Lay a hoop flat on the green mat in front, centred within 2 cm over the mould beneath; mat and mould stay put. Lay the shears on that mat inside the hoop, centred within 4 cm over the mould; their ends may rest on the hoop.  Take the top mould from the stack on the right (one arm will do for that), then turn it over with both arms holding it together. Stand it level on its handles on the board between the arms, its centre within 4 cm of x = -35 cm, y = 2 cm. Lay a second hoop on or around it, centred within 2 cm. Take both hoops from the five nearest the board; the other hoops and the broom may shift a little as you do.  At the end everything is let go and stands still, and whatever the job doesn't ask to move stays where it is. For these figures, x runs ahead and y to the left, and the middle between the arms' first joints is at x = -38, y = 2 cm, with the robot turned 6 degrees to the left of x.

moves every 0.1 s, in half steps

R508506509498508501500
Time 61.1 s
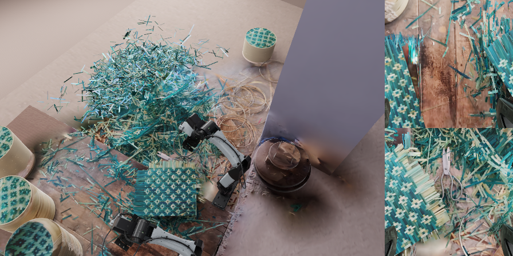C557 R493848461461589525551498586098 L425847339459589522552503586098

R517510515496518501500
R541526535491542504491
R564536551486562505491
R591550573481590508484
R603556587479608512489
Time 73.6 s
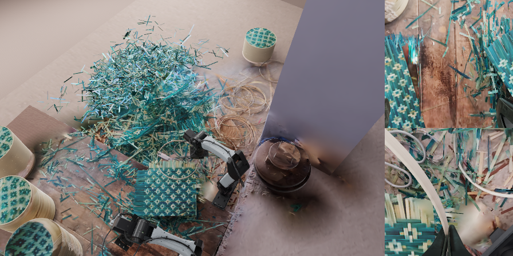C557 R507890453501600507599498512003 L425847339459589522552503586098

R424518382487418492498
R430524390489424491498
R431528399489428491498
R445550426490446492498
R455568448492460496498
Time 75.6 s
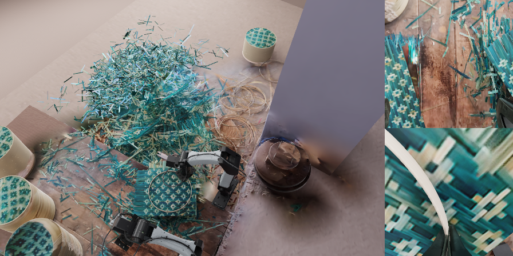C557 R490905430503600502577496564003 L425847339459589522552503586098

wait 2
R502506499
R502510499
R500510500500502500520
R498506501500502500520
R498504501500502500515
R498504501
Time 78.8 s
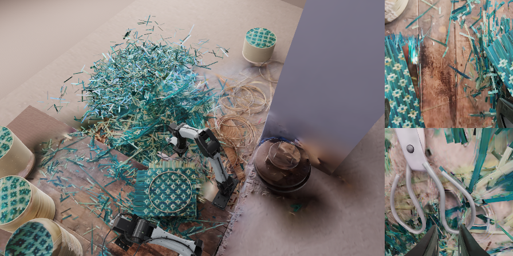C557 R481922476495599484558516580022 L425847339459589522552503586098

R488512503
R491504501
R496500501
hold
R499498496
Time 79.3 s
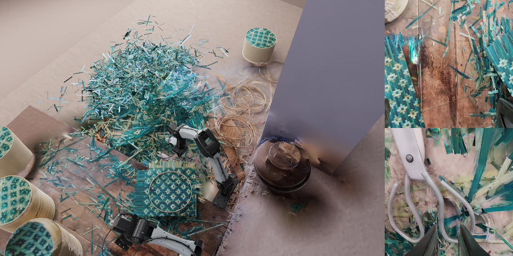C557 R479924477493599487558515580022 L425847339459589522552503586098

R501498494
R501498494
R499498496
R499498496
R501498497
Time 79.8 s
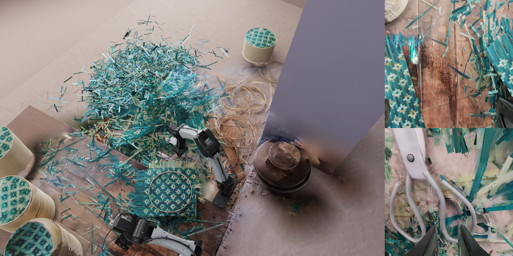C557 R479924477493599486558516580022 L425847339459589522552503586098

R501500497
hold
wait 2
R499508498498500501500
R497516495
R495538486495502503500
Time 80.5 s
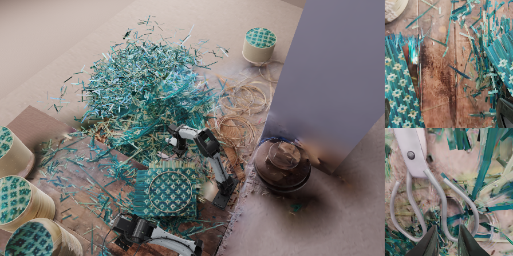C557 R479925476493599484559517579022 L425847339459589522552503586098

R494556480495504503500
R494564480495504503500
R489560488
R486542497503502508500
R485528503505500507500
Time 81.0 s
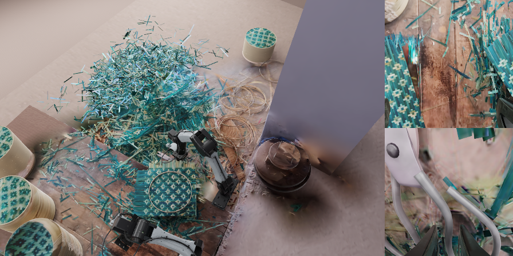C557 R479935472493598480560520578022 L425847339459589522552503586098

R489516505505500507500
R492512506503500505500
R491512504503500505500
R491512504503500505500
R492512506503500505500
R491512504503500505500
R491512504503500505500
R492512506503498505500
R492512506503498505500
R491512504503498505500
R491512504505498504500
R492512506505498504500
R492512506503498505500
R492512506503498505478
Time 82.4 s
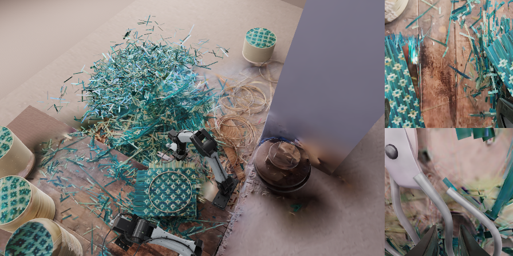C557 R479935472493598480561520577015 L425847339459589522552503586098

R491512504503498505478
R492510503503498505493
R495510503505498504494
R496508501502498503494
R497508502502498503494
R498496504
R499484506
R501456526
R500430546
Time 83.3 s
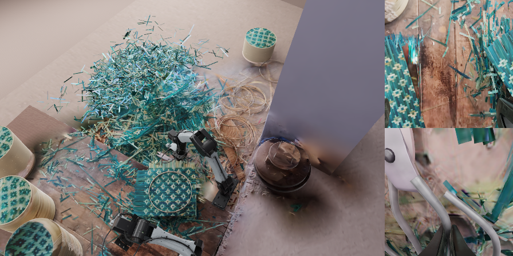C557 R479934472493598480560520577007 L425847339459589522552503586098

R496414568
R495410581
R506428566
R515444543497498495494
R520460518493498493494
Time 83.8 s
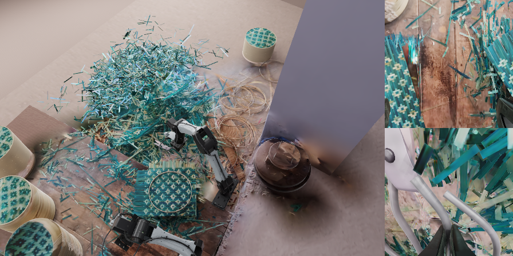C557 R475923486489598484560520578007 L425847339459589522552503586098

R518464512495498493494
R514468507
R512470507
R510472508
R510472510
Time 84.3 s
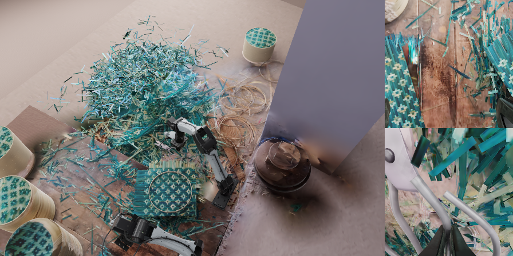C557 R476923486491598481559520578007 L425847339459589522552503586098

R508472512
R508472512
R507476510
R506482505
R504486502
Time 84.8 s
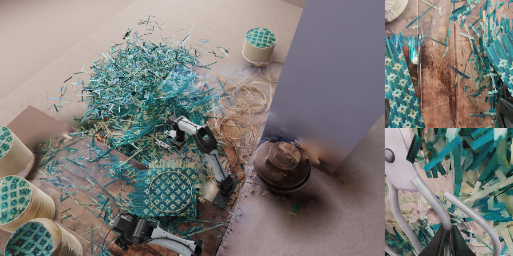C557 R478921487492598481560520578007 L425847339459589522552503586098

R498486501
R497488502
R495488503
R495490503
R495490503
R497490502
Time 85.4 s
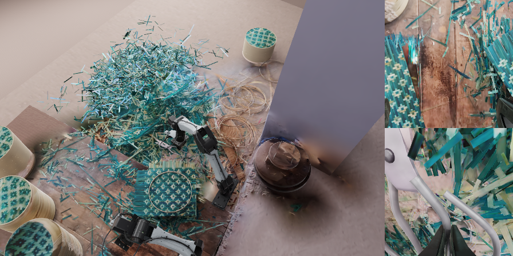C557 R478920487492598481560520578007 L425847339459589522552503586098

R497492502
R498496501
hold
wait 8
R500490500
R500478500
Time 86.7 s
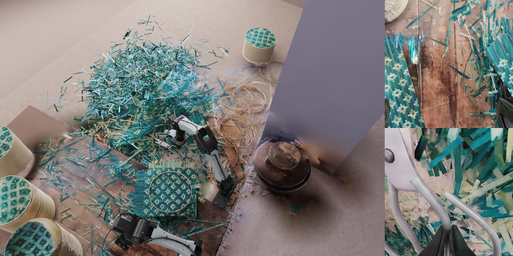C557 R477919487492598482559519578007 L425847339459589522552503586098

R500440500
R502408499
R503382486
R507372468
R515402429495500496494
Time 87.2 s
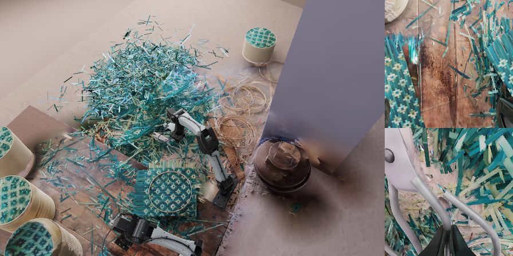C557 R476901489488598486559518579007 L425847339459589522552503586098

R518434398494500495494
R515472362493500493494
R510494348493502493494
R506506341497504495494
R498506341503508501494
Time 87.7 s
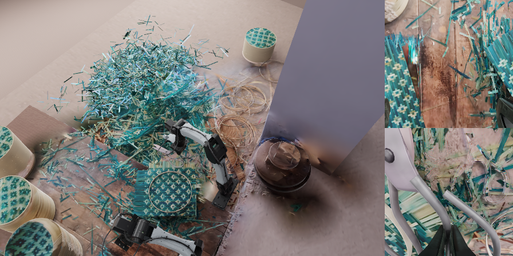C557 R479894460492598484556518581007 L425847339459589522552503586098

R494506339506510501494
R493504340507512503494
R492506346507514503494
R493512352506516501494
R495516368507516500494
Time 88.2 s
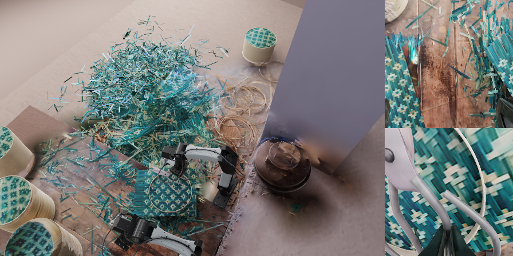C557 R479892424491599486553517583007 L425847339459589522552503586098

R494520385506518498494
R492540421507520500494
R492558445506520501494
R491564477506518501494
R487556495507514503494
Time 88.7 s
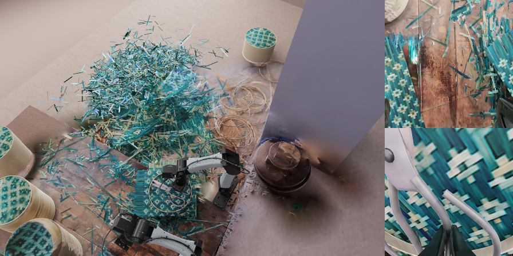C557 R481899408493599487557515581007 L425847339459589522552503586098

R480542506506510505494
R481536508506506505494
R486530505504504502494
R491524504
R493522505
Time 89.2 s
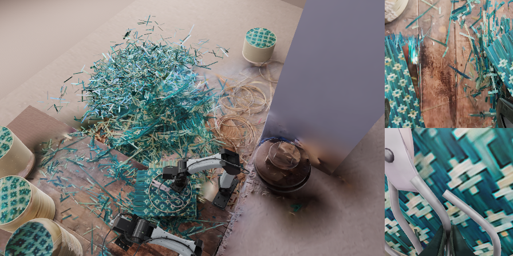C557 R479901408489599488558516580007 L425847339459589522552503586098

R495522503
R496522505
R496522505
R498520504
R498514504
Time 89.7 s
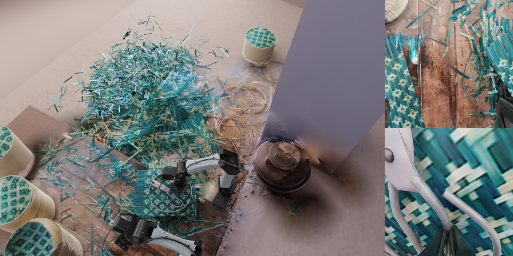C557 R479903409490599489559515579007 L425847339459589522552503586098

R498506501
hold
hold
hold
hold
hold
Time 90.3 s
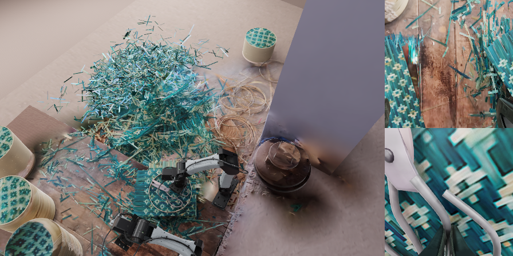C557 R479904409490599489559515579007 L425847339459589522552503586098

R503500501500500500514
R503500501500500500514
R503500501500500500511
R506500501
R507502500
R507502500
R507490503
R508478504
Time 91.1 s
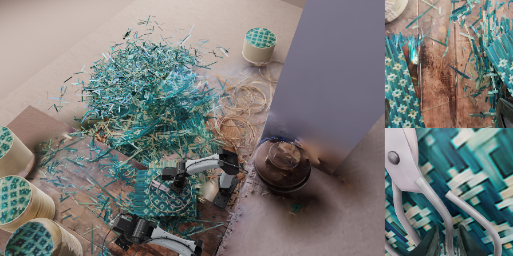C557 R478904409489599489559515579019 L425847339459589522552503586098

R510448508
R510418510
R509390528502508503500
R516382545504514502500
R530398583509530496500
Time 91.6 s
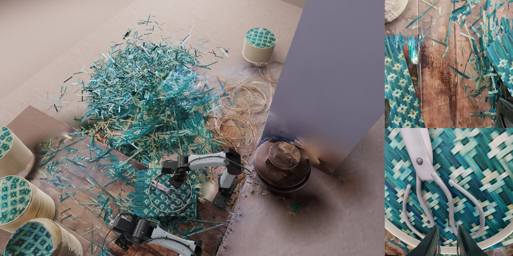C557 R478888413485598491563517576019 L425847339459589522552503586098

R541414613514544493500
R554438643520562491507
R561454657523572491507
R578462660526580492507
R587462659528582491500
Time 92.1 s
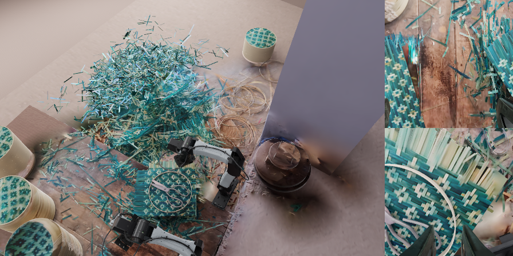C557 R488878442489599508590506542028 L425847339459589522552503586098

R601458649529584492505
R611454642529586492500
R630454627530586491505
R640452617531586489500
R654450598530586487506
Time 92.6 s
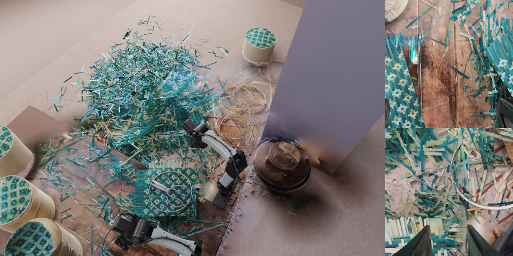C557 R511872469505596526599498486035 L425847339459589522552503586098

R662448585530586484500
R671446563529586483505
R677444546528586481500
R681440524529588478505
R684440508527588476500
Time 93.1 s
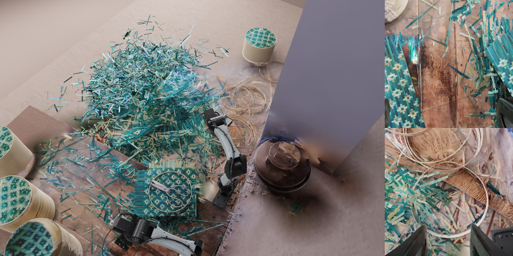C557 R545865481532590529574496433043 L425847339459589522552503586098

R683438484526588475506
R682436465525588473500
R675434444523586470506
R668434427522586468500
R655432409518584466505
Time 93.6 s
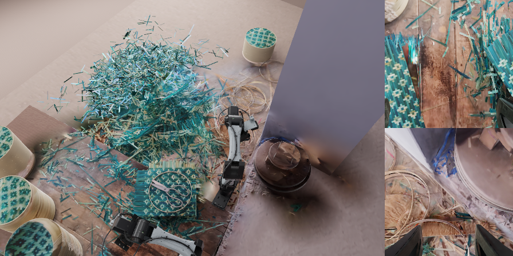C557 R580856472557581513523499403051 L425847339459589522552503586098

R645432396515584465500
R619434394514576467500
R599438394509570467500
R574446406507556471500
R557452417505548475500
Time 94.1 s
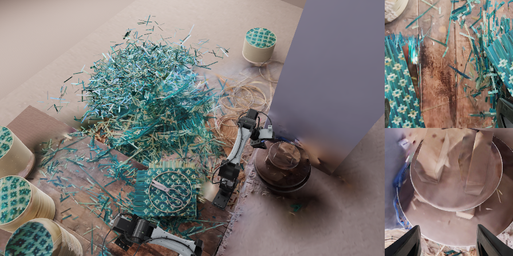C557 R601848454569571488477505403053 L425847339459589522552503586098

R539460437504534481505
R528464452503524483505
R516472470503514486500
R510476479502510489500
R507478486500508490500
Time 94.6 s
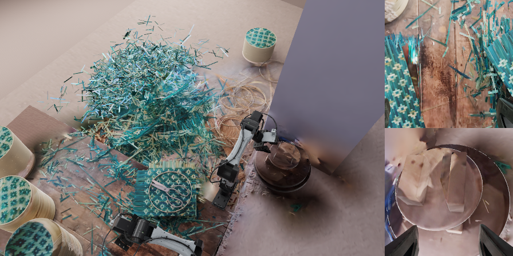C557 R604845448571568481467508406058 L425847339459589522552503586098

R508482487499506491500
R508482487500506493500
R507482488500504493500
R506484491500504493500
R503490493
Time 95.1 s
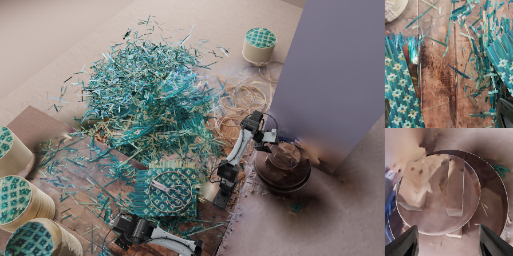C557 R605844447572566479465509407058 L425847339459589522552503586098

R501494494
R501498497
hold
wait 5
R509508499497502502500
R517516496495504503500
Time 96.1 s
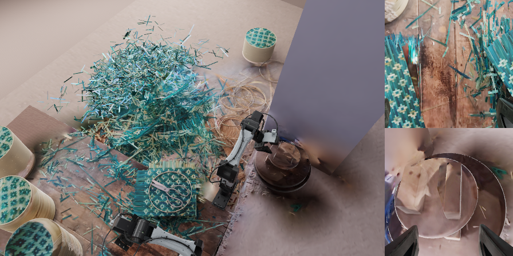C557 R606843445573565478464509407058 L425847339459589522552503586098

R537536487488510508500
R556558483482512512500
R566576484481508515500
R571582490486502515500
R559570498494496509500
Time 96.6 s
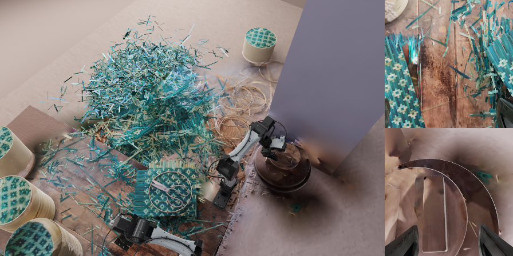C557 R616852437566565463452499412058 L425847339459589522552503586098

R552558506499490506500
R540546512501488504500
R531540510501488504500
R523526513504490502500
R519522514504490502500
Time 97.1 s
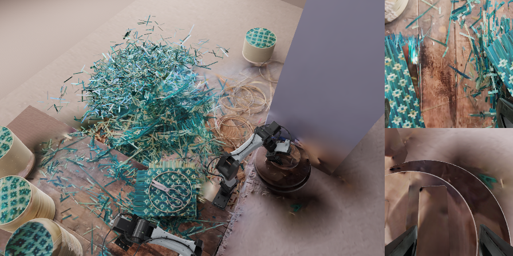C557 R622859436566565462453497412058 L425847339459589522552503586098

R510516515505492504500
R505516514505492504500
R502514513503492505500
R501514512503494505500
R500514510503494505500
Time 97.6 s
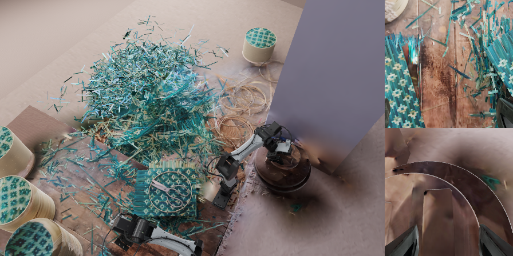C557 R624859436567565464454498411058 L425847339459589522552503586098

R500514510503494505500
R498512508502494503500
R499508506
R501504504
hold
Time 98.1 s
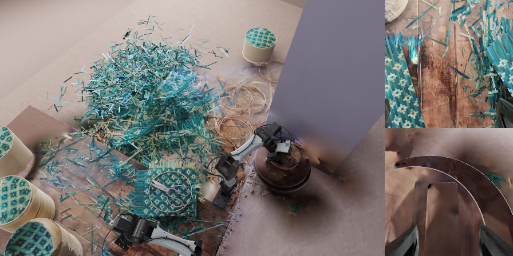C557 R623861438567567466456498410058 L425847339459589522552503586098

hold
hold
hold
hold
R499500498500502500460
R499498498500502500460
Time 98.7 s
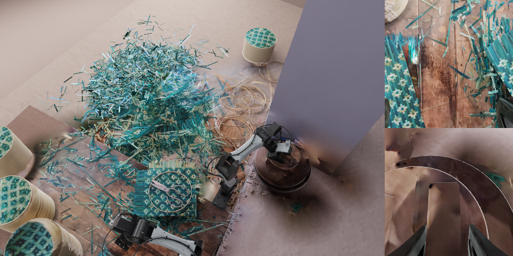C557 R624861438567567467457498410032 L425847339459589522552503586098

R499500498500502500461
R498500497498502501476
R498500497498502501476
R498498497498502501476
R499490496
R501482497
R493460497
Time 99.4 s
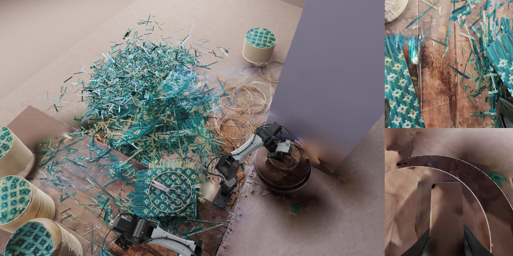C557 R623861438566567467456498410025 L425847339459589522552503586098

R488440496
R467428486
R455420484503500491490
R454420485506502484490
R459418482510504479490
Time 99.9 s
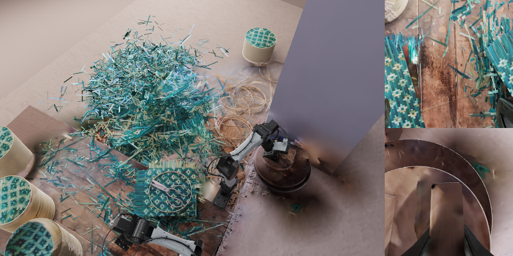C557 R614857435558573463460486409025 L425847339459589522552503586098

R474418484514506474490
R491422487516508470490
R505430494516508467490
R516436502516506467490
R519438504516506467490
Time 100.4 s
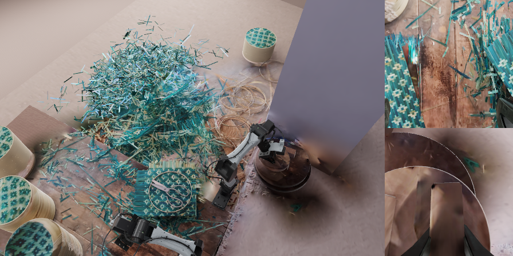C557 R609855433556574462460484410025 L425847339459589522552503586098

R523438506517506464490
R523438506517506464490
R523438506517506464490
R522440504515506468490
R524452503510506472490
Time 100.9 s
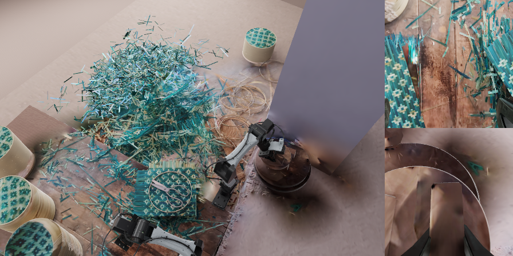C557 R609850433561572466458494410025 L425847339459589522552503586098

R522470500503504479490
R517486500498504487490
R510496500498502494490
R506500501
R504504502
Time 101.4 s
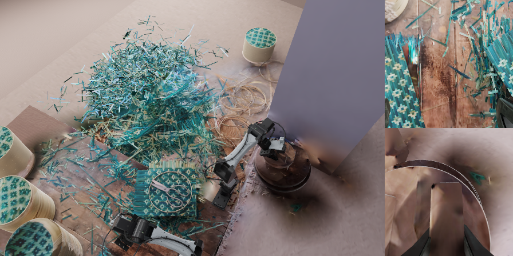C557 R611846433566567466456498410025 L425847339459589522552503586098

R501504502
R501506502
R501506502
R501506502
R501506502
R500506500
R500506500
R500506500
R499508513499492503490
R498510526499484506490
R491516562501464509490
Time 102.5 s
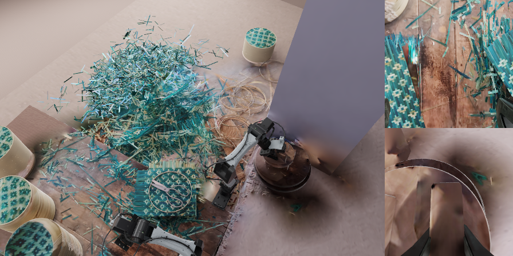C557 R612847435567567467459497409025 L425847339459589522552503586098

R484520593503446512490
R466526635506420515490 L498502508506498501500
R451528662508402519490 L497504517510498500500
R426522672510388518490 L498512540529496500500
R407512672513382513490 L501514562545496498500
